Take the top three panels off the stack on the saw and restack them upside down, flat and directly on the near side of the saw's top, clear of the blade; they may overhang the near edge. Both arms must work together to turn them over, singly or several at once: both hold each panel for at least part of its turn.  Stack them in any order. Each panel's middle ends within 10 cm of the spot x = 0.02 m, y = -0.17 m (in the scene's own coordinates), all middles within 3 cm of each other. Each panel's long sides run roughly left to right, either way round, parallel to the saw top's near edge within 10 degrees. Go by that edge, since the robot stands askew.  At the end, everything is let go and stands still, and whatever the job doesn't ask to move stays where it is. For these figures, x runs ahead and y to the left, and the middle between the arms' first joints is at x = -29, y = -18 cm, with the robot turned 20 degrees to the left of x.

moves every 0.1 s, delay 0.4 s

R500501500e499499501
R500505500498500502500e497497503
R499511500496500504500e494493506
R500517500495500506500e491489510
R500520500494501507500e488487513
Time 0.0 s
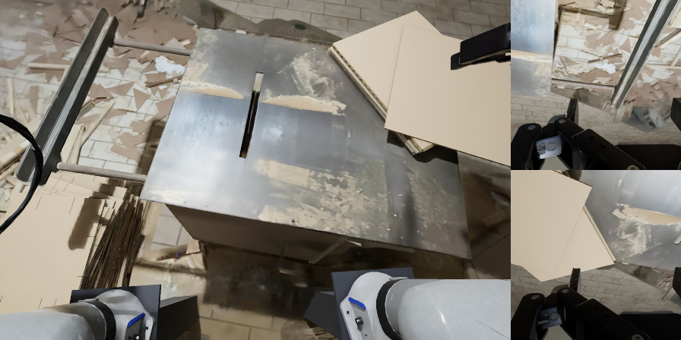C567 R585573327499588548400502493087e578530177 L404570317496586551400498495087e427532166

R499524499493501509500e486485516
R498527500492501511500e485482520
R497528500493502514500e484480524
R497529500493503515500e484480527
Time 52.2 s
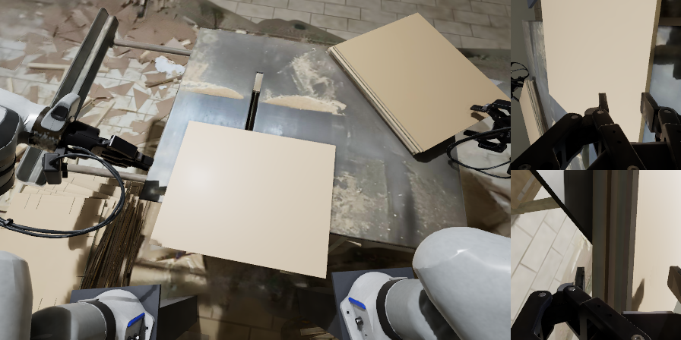C567 R661660362448554566473416548080e631535274 L440648317583554485447584509036e354543233

R499516503
R500513502
R501507500
R501506500
R503506498
R504505495
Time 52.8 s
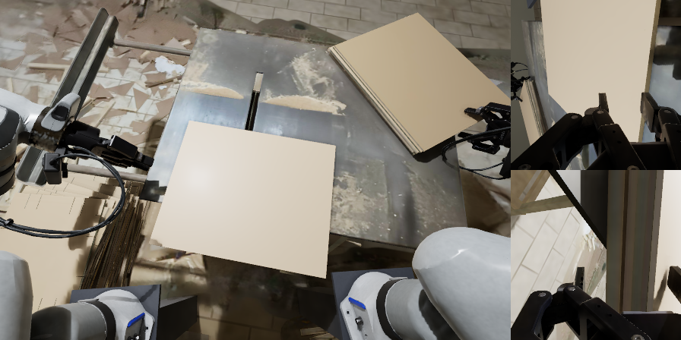C567 R660665363447554566473416547080e632538275 L440648317583554485447584509036e354543234

R509504489
R513503483
R514500479
R519502472e505498490
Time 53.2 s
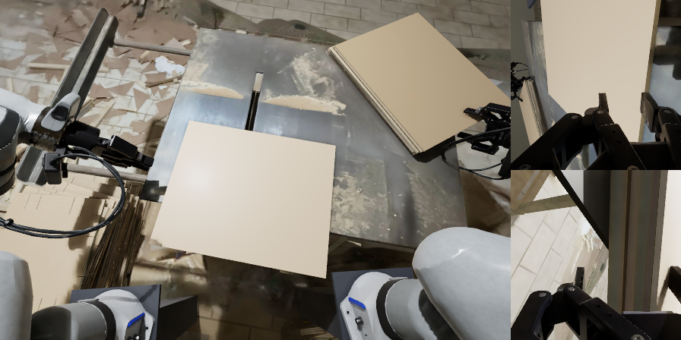C567 R660665363447553566474416547080e633538275 L440648317583554485447584509036e354543234

R521502469
R509505483
R503505495
R505505492
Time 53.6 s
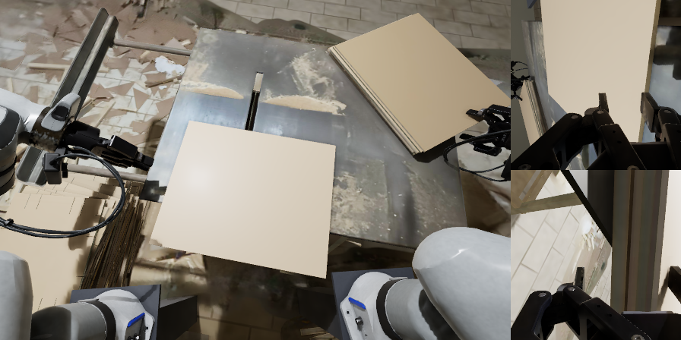C567 R667665355448554566474416547080e634538273 L440648317583554485447584509036e354543234

R507505489
R507505488
R505503491
R502501496
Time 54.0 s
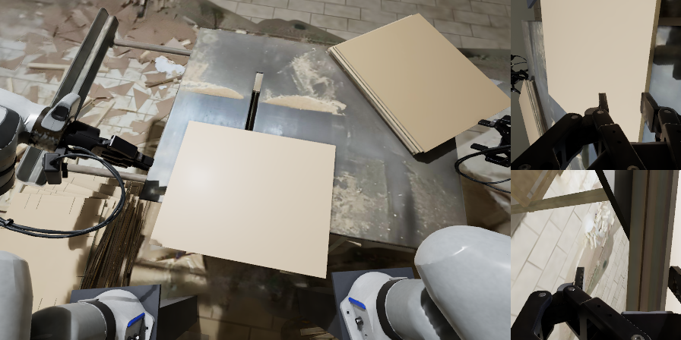C567 R668665353447553566474416547080e635538271 L440648317583554485447584509036e354543234

R503502495
R503503494
R504503494
R502501496
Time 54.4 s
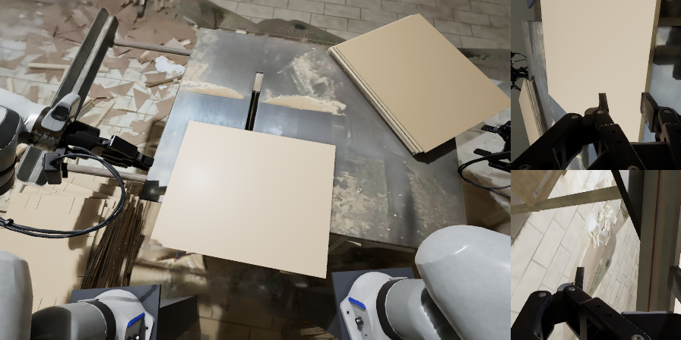C567 R671667349448554566473416548080e637539270 L440648317583554485447584509036e354543234

R500502498
R499502499
R499503500
R500500500
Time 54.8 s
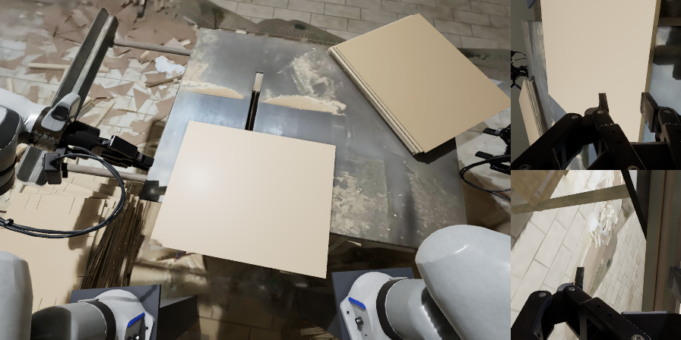C567 R672668347448554566473416548080e637540270 L440648317583554485447584509036e354543234

R500500500
hold
hold
hold
